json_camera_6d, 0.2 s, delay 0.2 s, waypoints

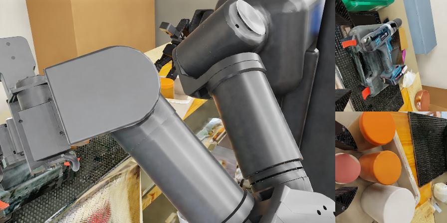R -35 -119 1295, -49 86 -12, -70 -32 64, 66. L -258 71 566, -50 25 83, 80 -25 55, 105. Camera 804, 0 -89 -45
{"right": {"position": [-0.035, -0.119, 1.295], "rotation": [-0.513, -0.394, -0.763, -0.704, -0.316, 0.636], "gripper": 0.066}, "left": {"position": [-0.258, 0.071, 0.566], "rotation": [-0.343, -0.937, 0.073, 0.795, -0.248, 0.553], "gripper": 0.105}}

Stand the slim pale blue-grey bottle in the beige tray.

{"right": {"position": [-0.035, -0.133, 1.289], "rotation": [-0.514, -0.394, -0.762, -0.703, -0.315, 0.638], "gripper": 0.067}, "left": {"position": [-0.258, 0.071, 0.566], "rotation": [-0.343, -0.937, 0.073, 0.795, -0.248, 0.553], "gripper": 0.105}}
